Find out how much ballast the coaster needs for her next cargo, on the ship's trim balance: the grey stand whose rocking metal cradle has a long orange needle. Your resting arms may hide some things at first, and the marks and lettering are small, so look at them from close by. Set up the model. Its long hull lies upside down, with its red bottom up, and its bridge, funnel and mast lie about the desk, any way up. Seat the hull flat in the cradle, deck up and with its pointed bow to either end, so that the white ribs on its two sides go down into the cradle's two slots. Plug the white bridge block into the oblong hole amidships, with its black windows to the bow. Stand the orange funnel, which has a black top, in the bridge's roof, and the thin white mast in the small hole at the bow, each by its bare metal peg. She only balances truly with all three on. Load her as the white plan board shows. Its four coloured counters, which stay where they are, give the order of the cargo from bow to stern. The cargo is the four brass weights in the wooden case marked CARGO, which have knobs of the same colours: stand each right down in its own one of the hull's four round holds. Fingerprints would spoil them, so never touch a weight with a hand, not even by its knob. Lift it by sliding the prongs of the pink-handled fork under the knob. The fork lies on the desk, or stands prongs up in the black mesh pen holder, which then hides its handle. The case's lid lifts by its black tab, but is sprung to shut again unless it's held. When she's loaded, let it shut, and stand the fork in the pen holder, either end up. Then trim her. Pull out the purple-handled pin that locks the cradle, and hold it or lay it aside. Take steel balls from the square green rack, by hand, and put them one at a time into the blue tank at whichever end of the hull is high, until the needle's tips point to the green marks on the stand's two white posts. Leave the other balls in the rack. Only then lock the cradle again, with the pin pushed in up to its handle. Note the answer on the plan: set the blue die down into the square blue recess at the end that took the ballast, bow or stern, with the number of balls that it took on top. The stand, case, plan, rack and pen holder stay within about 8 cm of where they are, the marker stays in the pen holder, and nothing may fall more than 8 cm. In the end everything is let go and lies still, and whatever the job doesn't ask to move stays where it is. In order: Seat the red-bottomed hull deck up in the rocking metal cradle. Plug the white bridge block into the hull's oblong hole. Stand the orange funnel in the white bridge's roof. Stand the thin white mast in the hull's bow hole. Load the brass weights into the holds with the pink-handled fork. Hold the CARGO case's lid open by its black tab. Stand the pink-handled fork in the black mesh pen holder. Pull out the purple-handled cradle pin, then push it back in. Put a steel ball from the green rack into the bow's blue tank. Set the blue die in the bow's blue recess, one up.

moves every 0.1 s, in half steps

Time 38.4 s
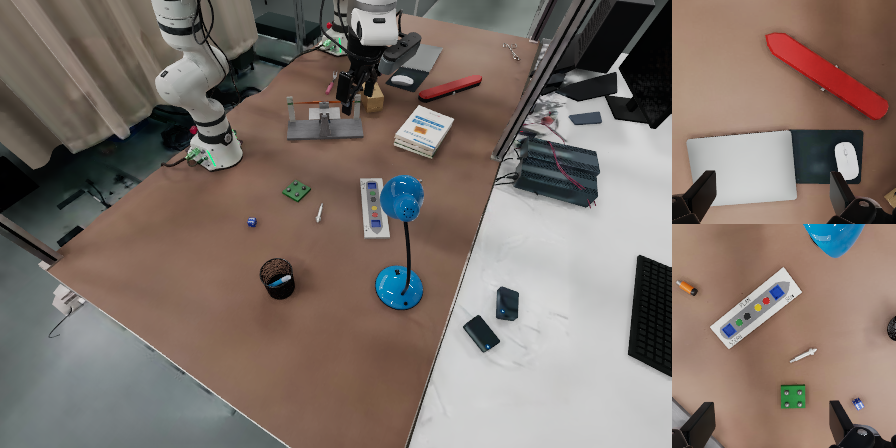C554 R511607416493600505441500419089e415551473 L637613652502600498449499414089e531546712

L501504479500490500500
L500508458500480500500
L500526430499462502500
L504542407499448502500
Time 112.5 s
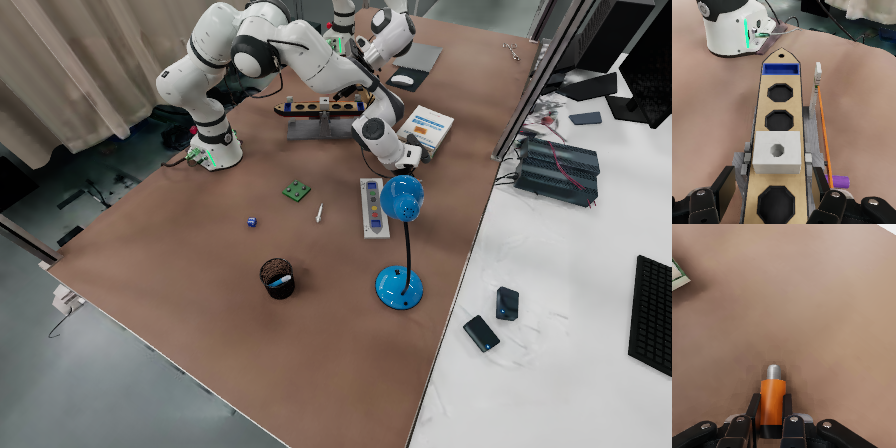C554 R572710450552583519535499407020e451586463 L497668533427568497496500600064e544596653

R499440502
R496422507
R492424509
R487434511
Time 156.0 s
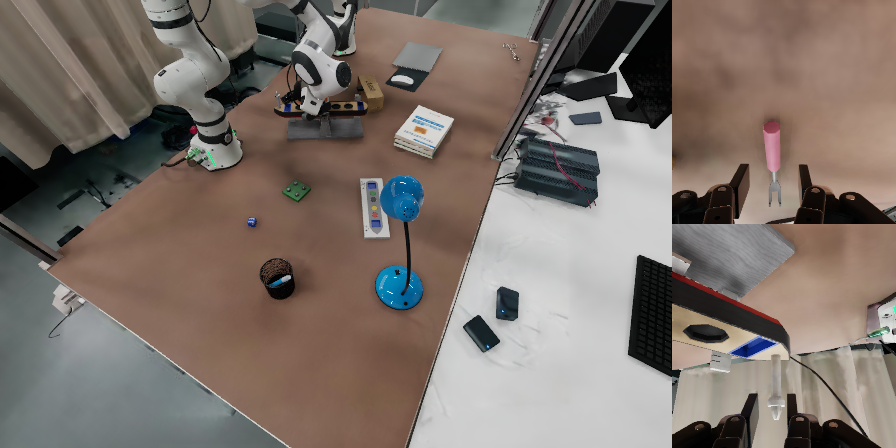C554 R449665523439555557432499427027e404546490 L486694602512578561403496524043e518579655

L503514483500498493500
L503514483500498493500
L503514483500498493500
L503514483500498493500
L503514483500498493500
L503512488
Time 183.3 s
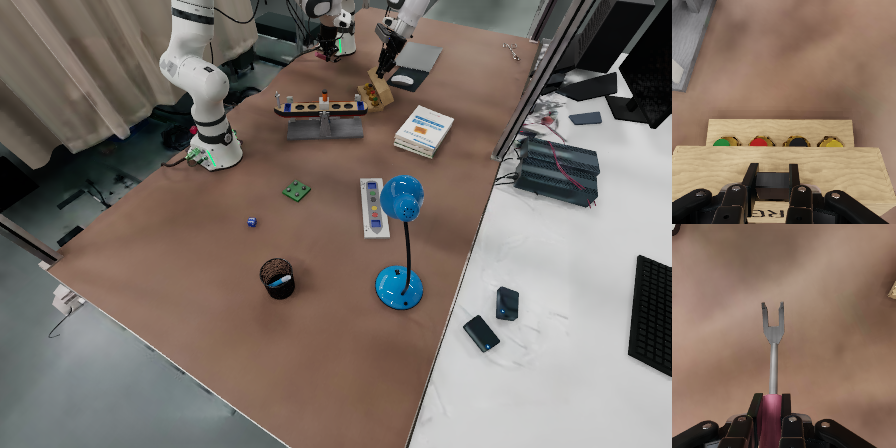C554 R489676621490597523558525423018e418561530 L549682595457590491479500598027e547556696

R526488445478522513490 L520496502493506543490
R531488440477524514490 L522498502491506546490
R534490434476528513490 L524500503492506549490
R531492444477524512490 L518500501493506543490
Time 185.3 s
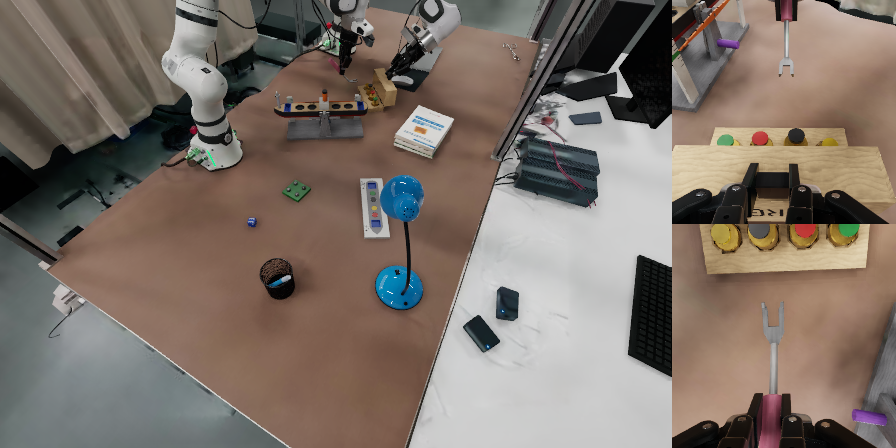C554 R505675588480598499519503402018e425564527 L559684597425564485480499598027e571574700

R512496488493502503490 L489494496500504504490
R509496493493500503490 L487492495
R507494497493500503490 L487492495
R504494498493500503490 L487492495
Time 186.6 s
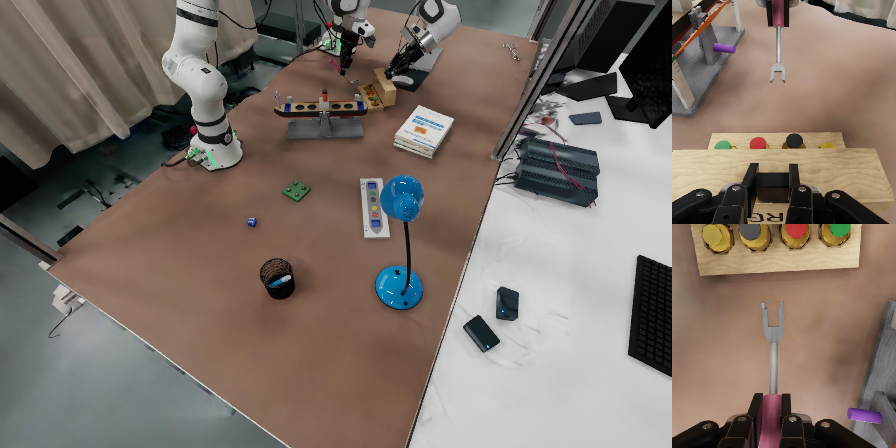C554 R506675586479598498518502402018e425564527 L558683597424564487482499598027e571574699

R504496500 L500498496
R504498500 L500498496
L500498496
L500498496
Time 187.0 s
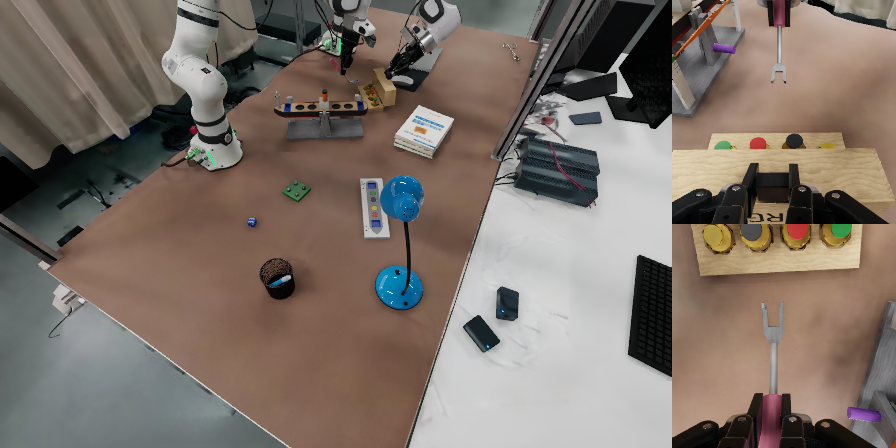C554 R506674587479598497518501402018e426565528 L558683597424563487482499598027e571574699

R502498497 L500498496
L500498496
L500498496
hold
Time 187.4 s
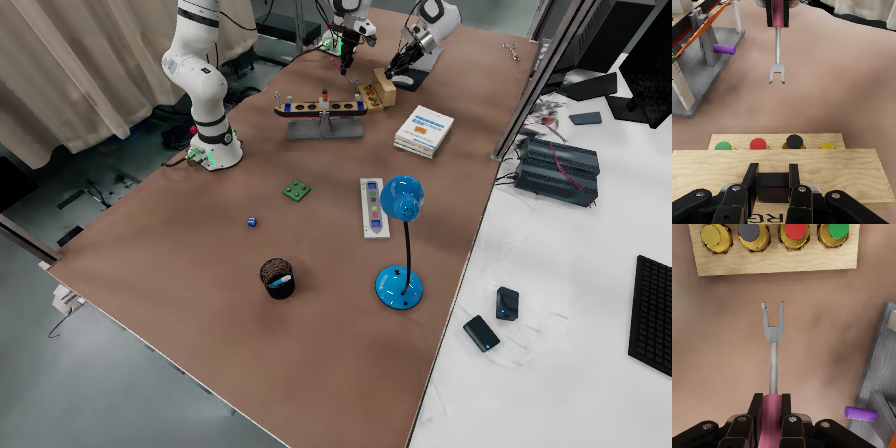C554 R506674586478598496519501402018e426565528 L558683597423563487482499598027e571574699

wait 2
R511504486
R523508469
R539528446
R551546430501496498490
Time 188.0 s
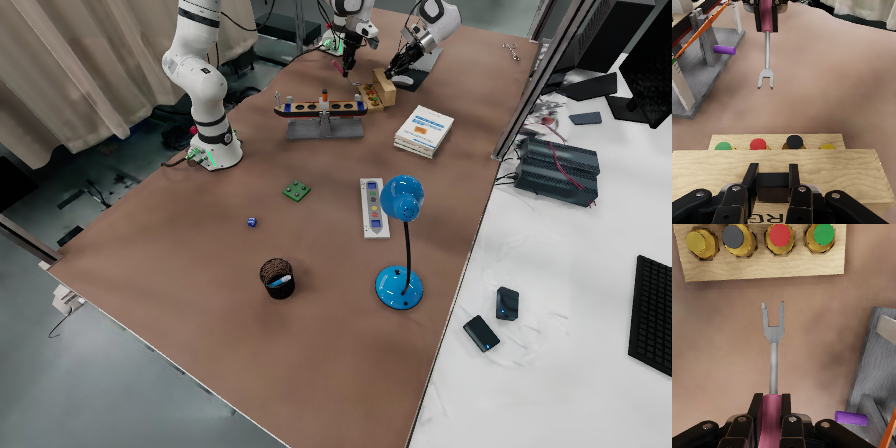C554 R509676582478597495518500402018e428566527 L557683597423563487482499598027e571574699

R555564431
R557576443
R552576463504496498490
R545570480504496498490
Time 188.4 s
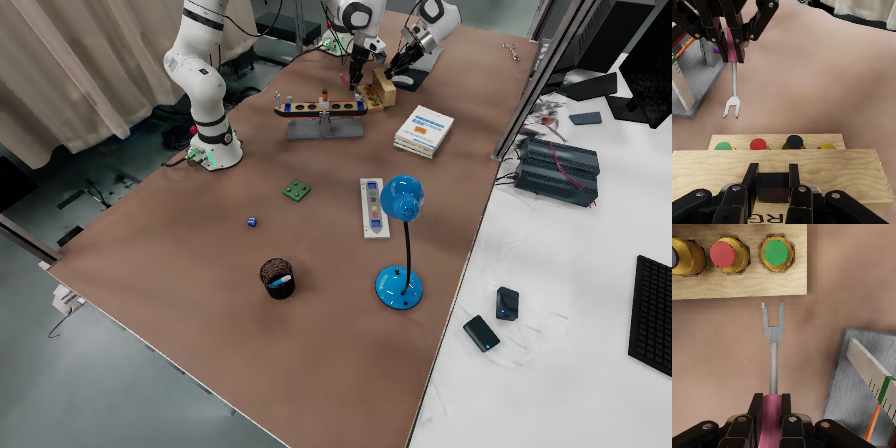C554 R516685571477597494520498402018e433570527 L557683597423563487482499598027e571574699

R537554496505498496490
R534540506507498497490
R523522512508498495490
R518512513509500496490
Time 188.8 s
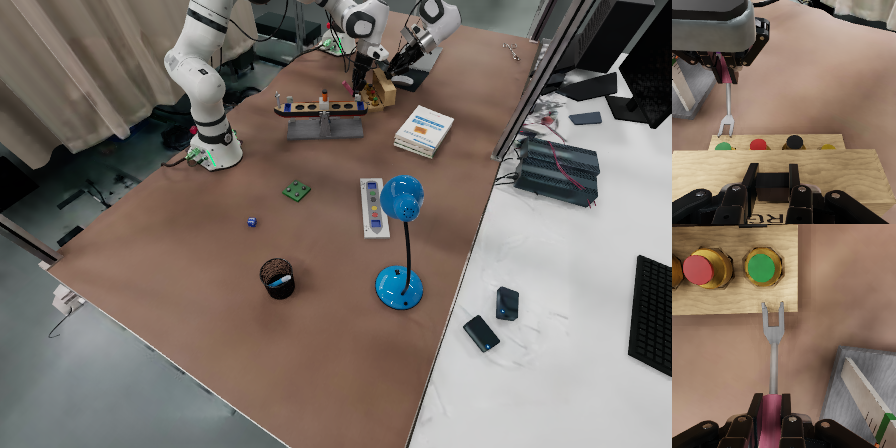C554 R519691569477597492521497402018e436574529 L557683596423563487482499598027e571574699

R512504514509500496490
R511502513509500496490
R511502513508500498490
R509504512508500498490
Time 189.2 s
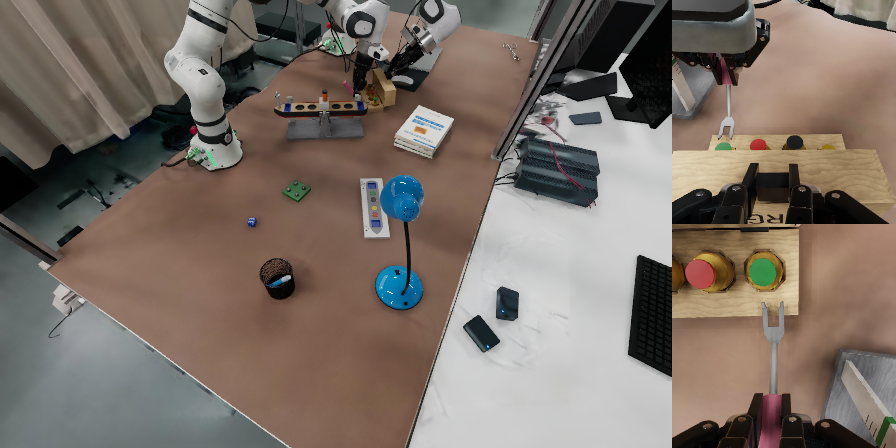C554 R520691570478597492521497402018e436574529 L557683596423563487482499598027e571574699

R507504511508500498490
R507504511508500498490
R507504511508502498490
R507504511508502498490
R506504510508502498490
R504504512508502498490
R504504512508502498490
R504504512508502498490
R504504512508502498490
R504504512508502498490
R504504512508500498490
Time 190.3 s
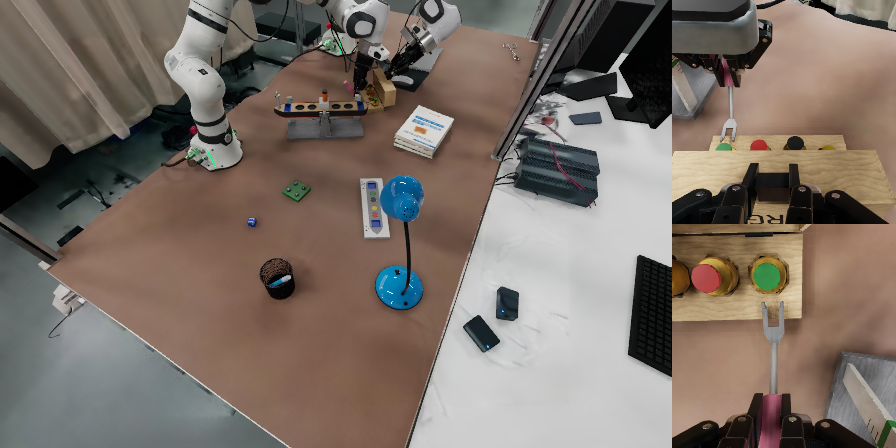C554 R521691570479597494521498402018e436574529 L557683596423563486482499598027e571574698

R502504508
R498504503
R496504502
R495504504
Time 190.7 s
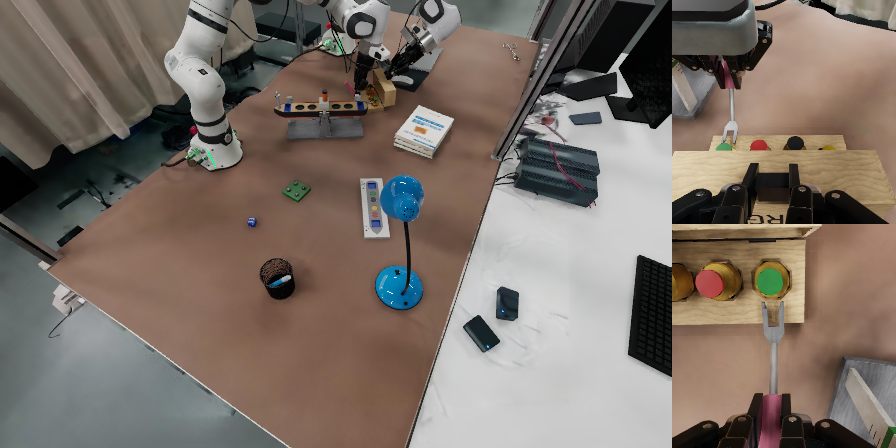C554 R522691571479598495521499402018e436574529 L557683596423563486482499598027e571574698

R495504504
R493502503
R495502501
R495502501
R495502501
R495502501
R495502501
R495500501
R496498500
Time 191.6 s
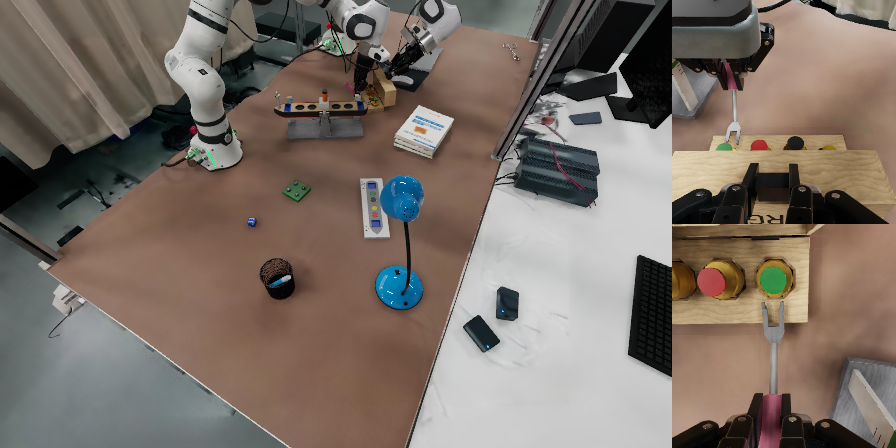C554 R521692571479598496521500402018e437574528 L557683596424563486482499598027e571574698

R497496501
R498496499
R498494499
R505494499
R513492498
R519492500
R527490502499500502490
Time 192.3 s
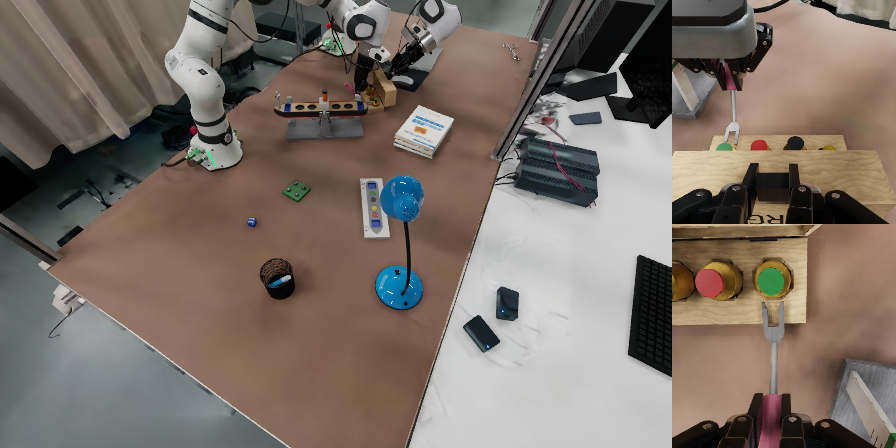C554 R522692570479598496521501402018e437574528 L558683596424563486481499598027e571574699

R532492505
R534496509
R533500508
R532504510497500505490
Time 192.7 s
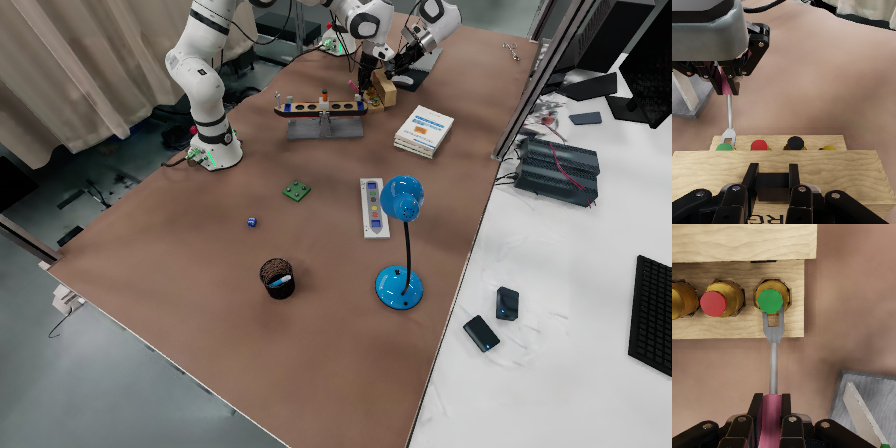C554 R526691571480598497521501402018e439576528 L558683596424563486481499598027e571574699

R532504510497500505490
R529502510497500505490
R521502508497498505490
R515500506495498504490
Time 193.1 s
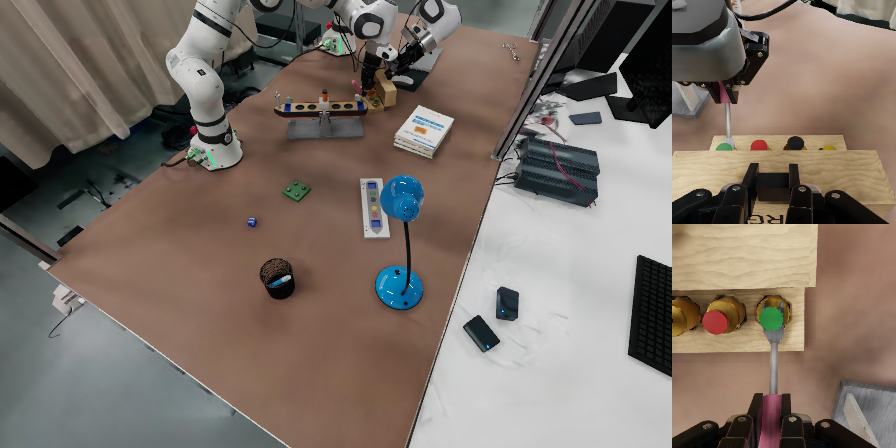C554 R530691572480598497521501402018e441579529 L558683596424563486481499598027e571574699

R509500505495498504490
R505500503497500505490
R503498502497500505490
R502498501497500505490
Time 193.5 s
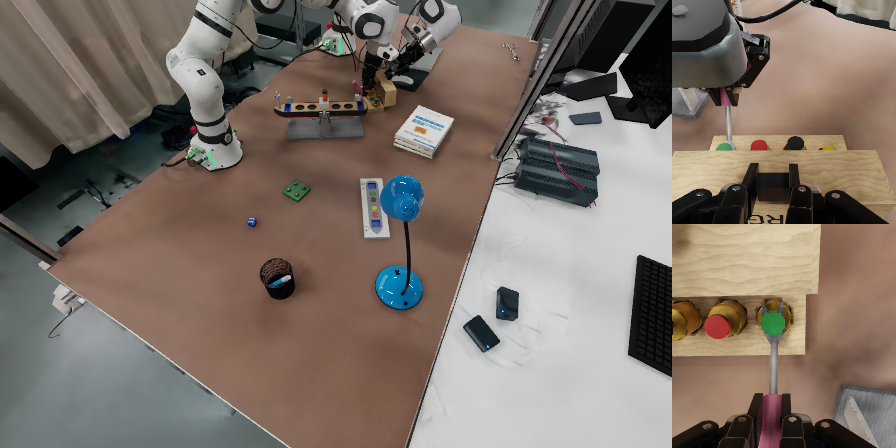C554 R530691572480598497521501402018e441580529 L558683596424563486481499598027e571574699

R502498501495500504490
R501498503495500504490
R499500502495500504490
R499500502495500504490
R500500500495500504490
R500498500495500504490
R500498500495500504490
R502488501496500507490
R502478501496500507490
R502466501
R502458501497500501490
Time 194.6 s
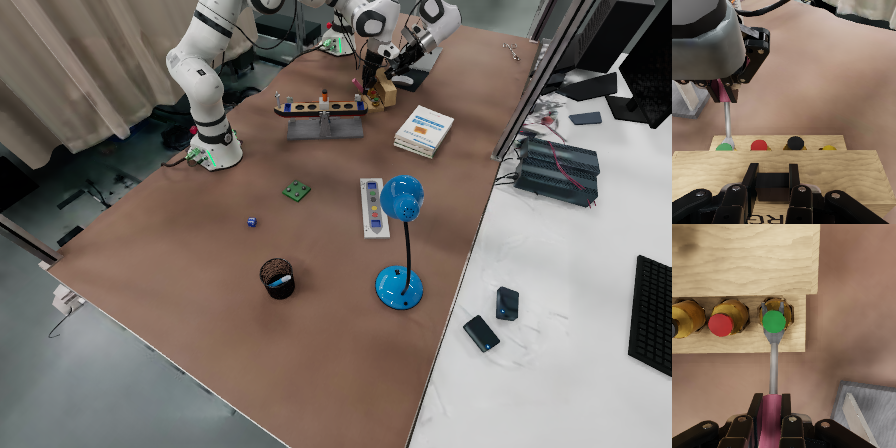C554 R531689572480598497521502402018e441580529 L558683596424563486481499598027e571574699

R498444496
R489428491497504501490
R474398477496512502490
R460376462495522504490
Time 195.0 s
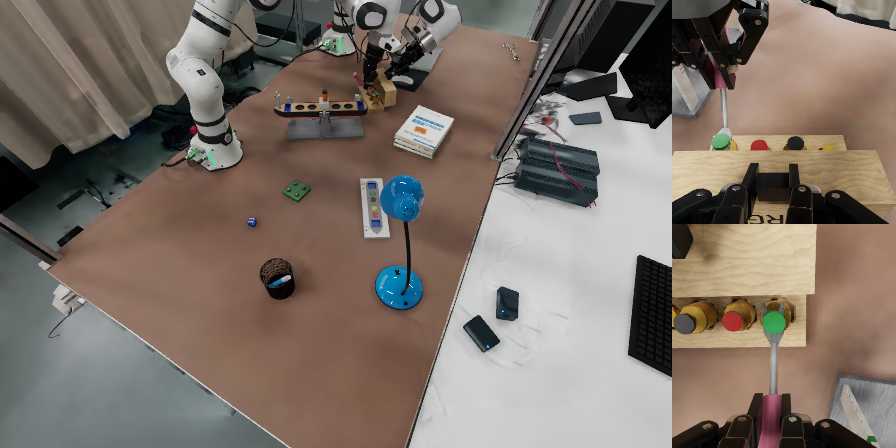C554 R531681572480598499519503402018e439576527 L558683596424563486481499598027e571574699

R441360444493540503490
R423354431493556503490
R408364424493568503490
R398380421495574504490
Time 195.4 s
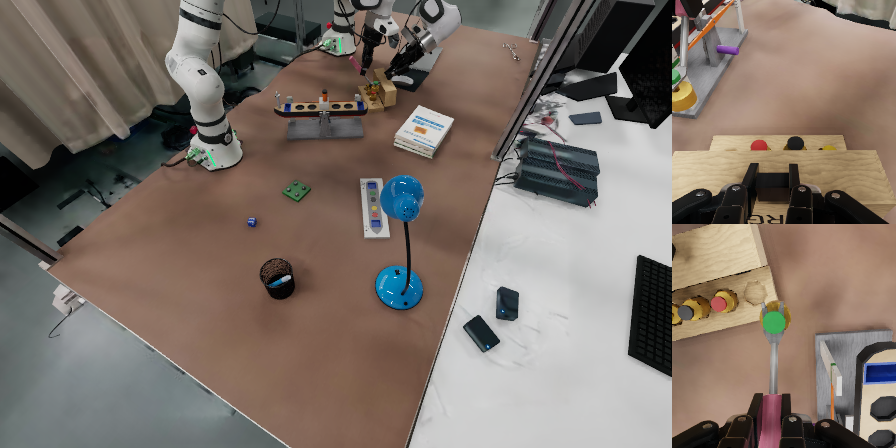C554 R525662565481598503494502400018e430564519 L558683596424563486481499598027e571574699

R394404420496578507490
R393426422497578505490
R396452421497578505490
R399472423496580502490
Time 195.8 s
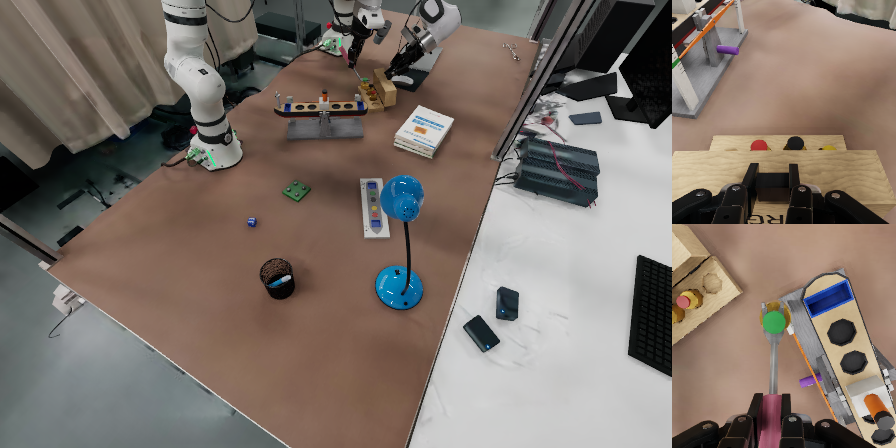C554 R515651555481598510462502407018e418553510 L558683596424563486481499598027e571574699

R407498426497568501490
R415516431496558500490
R435532449496540500490
R455540466496526500490
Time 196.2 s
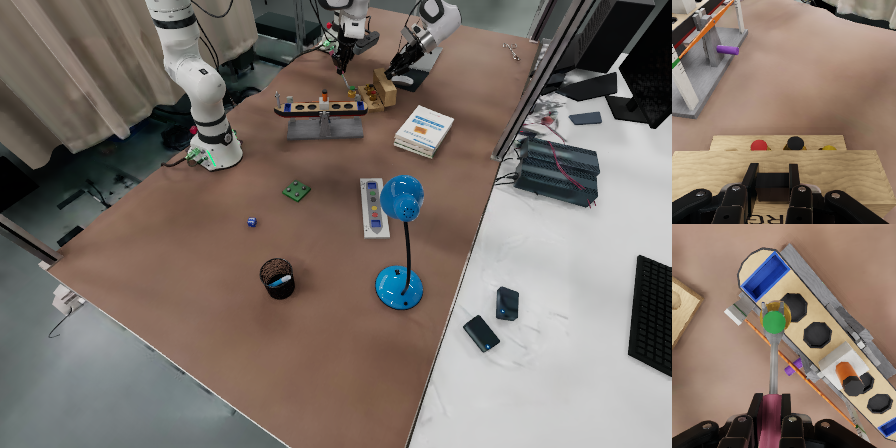C554 R503653546483597516436502423018e407547498 L558683596424563486481499598027e571574699

R475538480494514499490
R488534488494508499490
R498520492494506499490
R501508494494506499490
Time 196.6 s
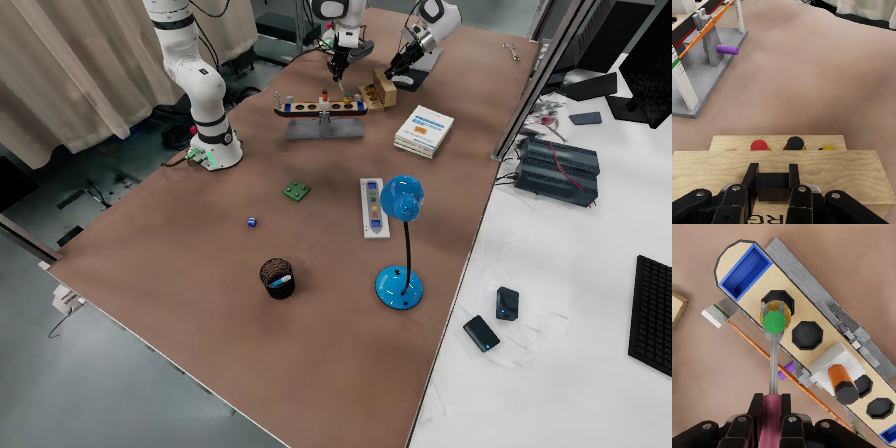C554 R500659544484597516434502425018e406547497 L558683596424563486481499598027e571574699

R504500493494506499490
R506496494494506499490
R506496494494506499490
R506496494496506500490
R504496493496504500490
R504496493496504500490
R504496493496504500490
R504496493496504500490
R504496493496504500490
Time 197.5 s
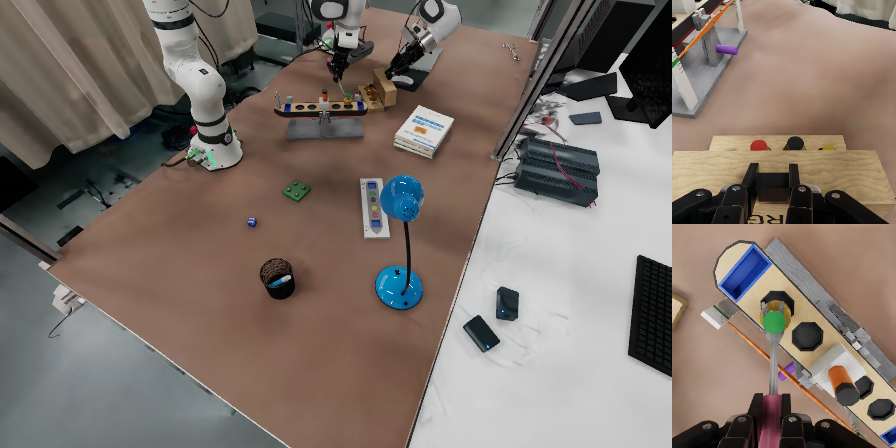C554 R500659544484597516434502425018e406547497 L558683596424563486482499598027e571574699

R503496495496504500490
R503496495496504500490
R504496498
R504496498
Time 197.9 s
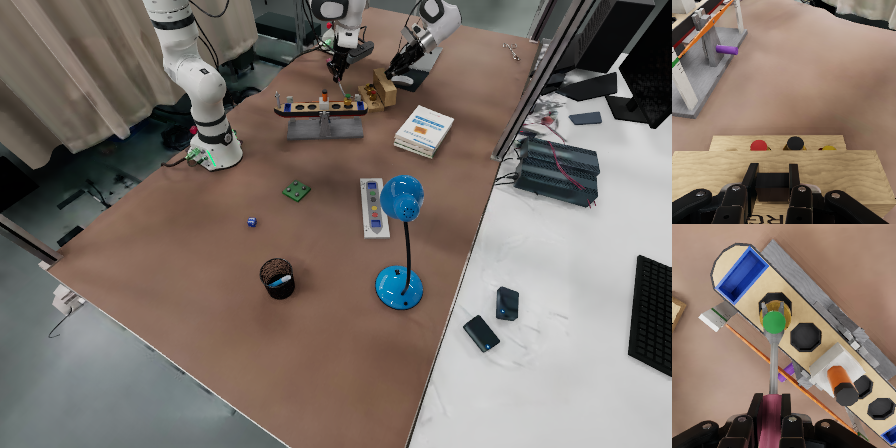C554 R500659544484597516432501426018e406547497 L558683596424563486482499598027e571574699

R504496498
R504496498
R504500498
R505506499
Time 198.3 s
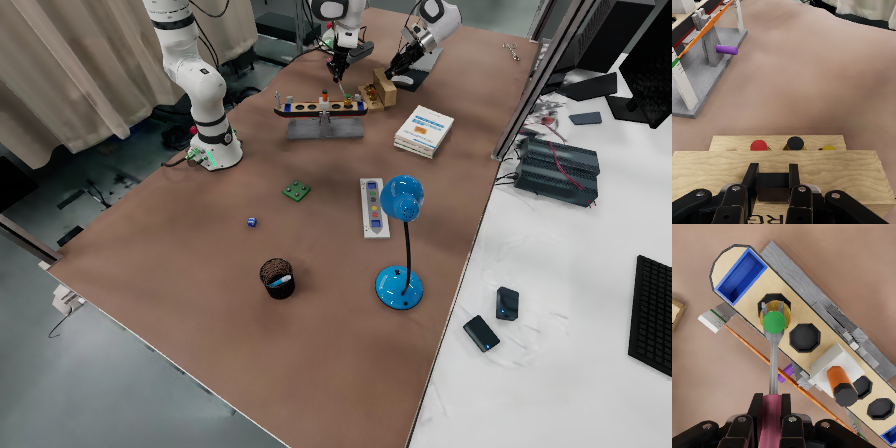C554 R500659544484598515432501427018e406547497 L558683596424563486482499598027e571574699

R504512500
R504516500
R504516500
R504514500
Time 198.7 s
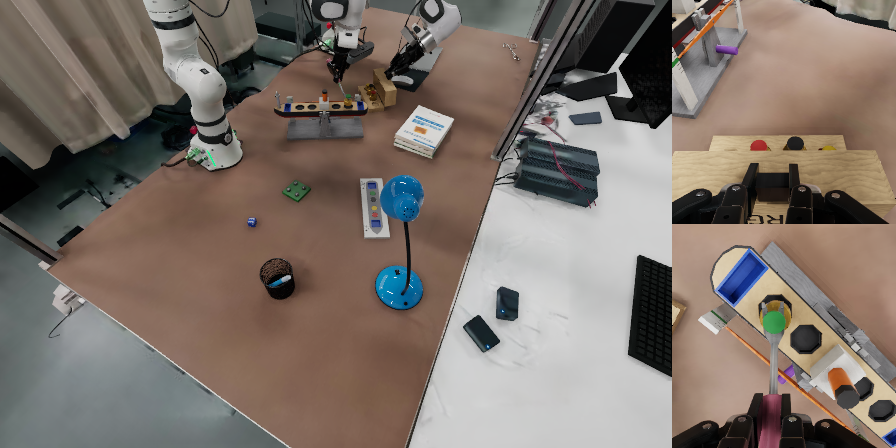C554 R501660544485598515432501427018e406547497 L558683596424563486482499598027e571574699

R503512499
R503510499
R503510499
R503510499
R502510501
R502508501
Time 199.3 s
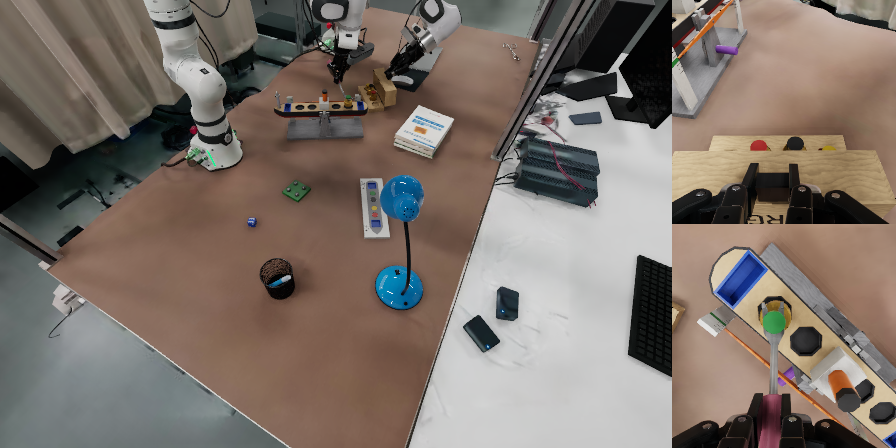C554 R501661544485598515432500427018e406547498 L558683596424563486482499598027e571574699

R502506501
hold
hold
hold
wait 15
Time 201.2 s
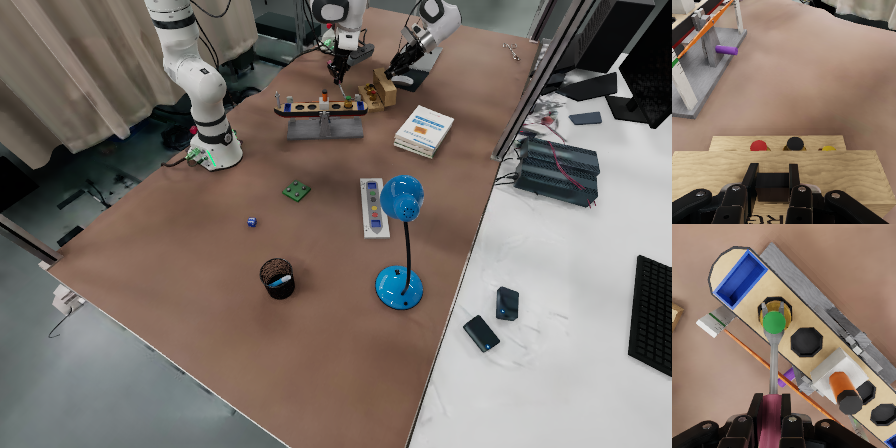C554 R501661544485598515432500427018e407547498 L558683596424563486482499598027e571574699

R502506501
R502512501
R500518500502498501490
R500524500
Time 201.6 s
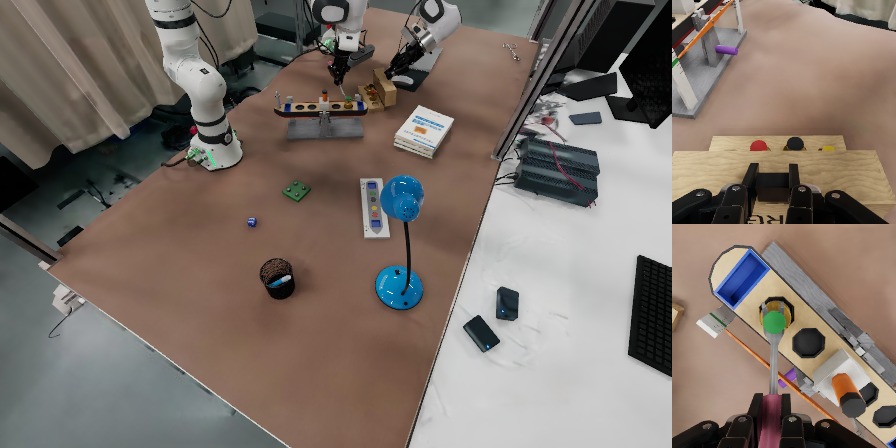C554 R501662544484598515432501426018e407547499 L558683596424563486482499598027e571574699

R499526497502500504490
R498528496
R498520496
R499514497
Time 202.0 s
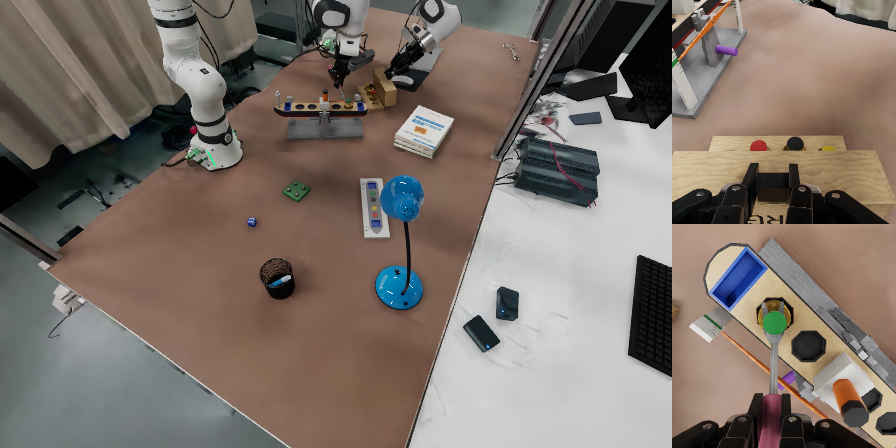C554 R501665544483597516432500427018e409548500 L558683596424563486482499598027e571574699

R498510499
R498506499
R500506500
R500506500
R498506499
R498506499
R498506499
R498506499
R498506499
R498504499
R498504499
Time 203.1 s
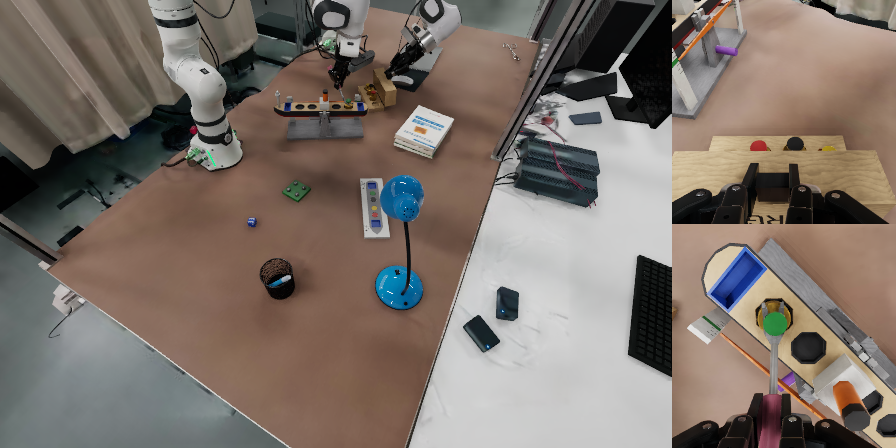C554 R501666544483597516432500427018e409548500 L558683596424563486482499598027e571574699

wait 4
R497496501
R498492499
R499488497
R498484496
R498480496
R498474496
R497468498
R496464500
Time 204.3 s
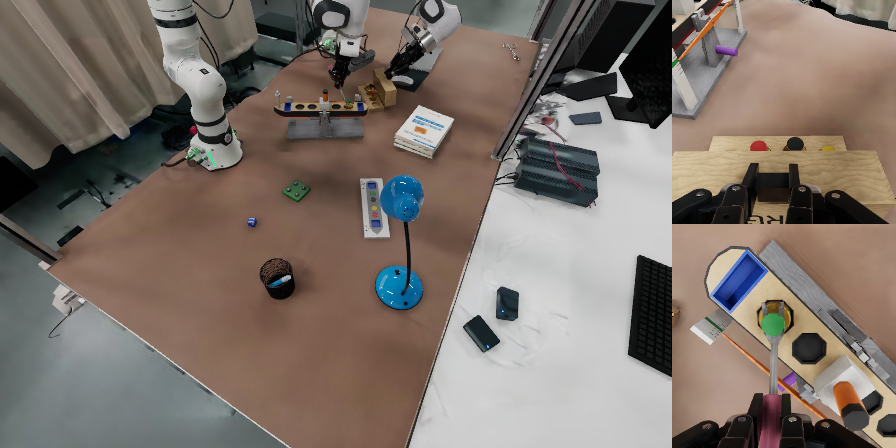C554 R502665543484597517432501427018e409548500 L558683596423563486482499598027e571574699

R493462500496498500490
R491464499
R490468497493498500490
R491472495493500500490
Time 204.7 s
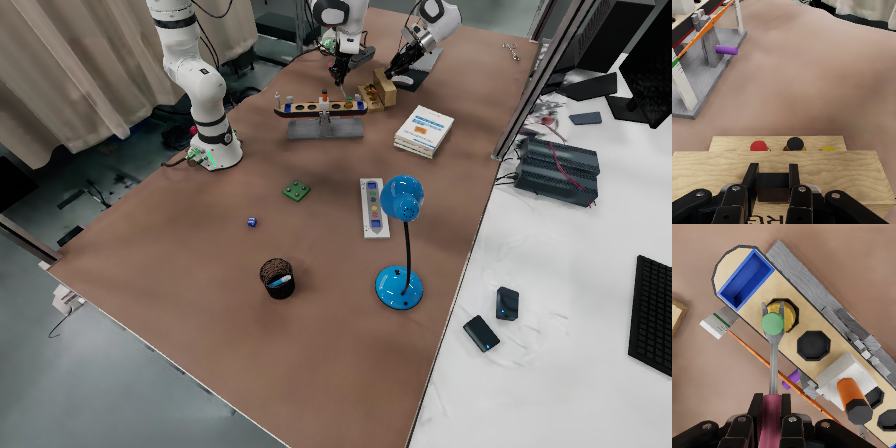C554 R502663544485597517433503426018e408547499 L558683596423563486482499598027e571574699

R491474495495500501490
R490476494495502501490
R491478492493502503490
R491478492493502503490
R491480492493502503490
R491480492493502503490
R491480492493502503490
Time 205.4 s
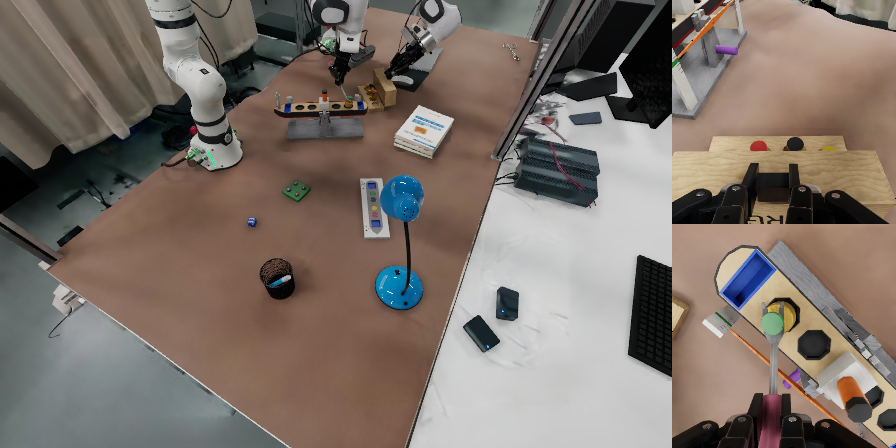C554 R502662544485597517433503426018e407547499 L558683596423563486482499598027e571574699

R491480492493502503490
R491480492493502503490
R490480494493502503490
R491486495
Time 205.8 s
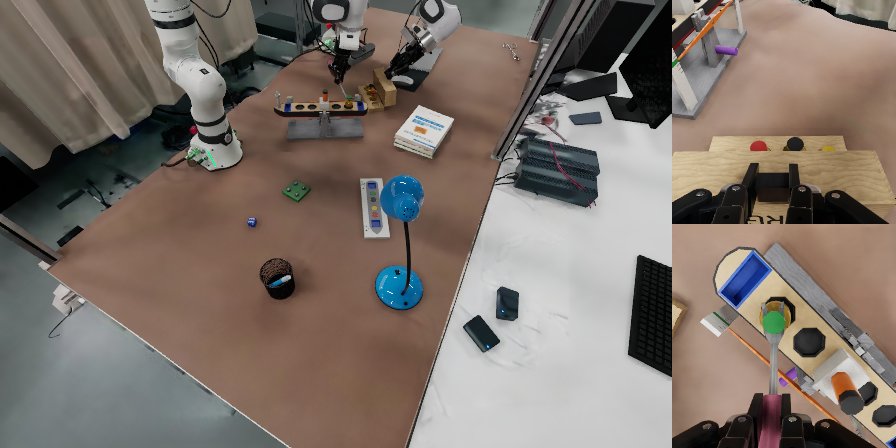C554 R501660544485598515433501426018e407547498 L558683596423563486482499598027e571574699

R495492497
R497498498
hold
hold
hold
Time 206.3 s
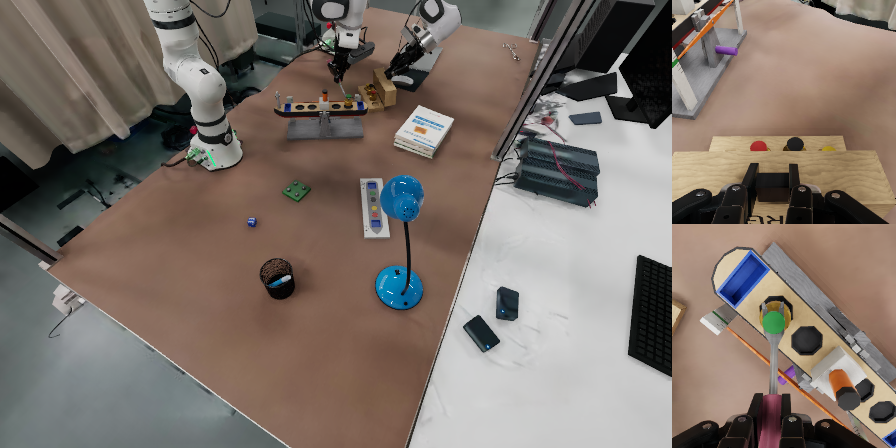C554 R501660544484598515433500426018e406547498 L558683596423563486482499598027e571574699

hold
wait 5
R503508499
R502516501
R502522501
